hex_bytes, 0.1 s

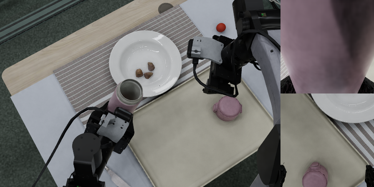R 173 802 358, -33 94 2, 18 4 98, 94. L -54 846 274, 33 33 88, 89 21 -41, 65. Camera 956, 0 93 36, 100 0 0

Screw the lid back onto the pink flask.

77F7D48137FD7727B70007F57DE7FC7DE84587D6C6
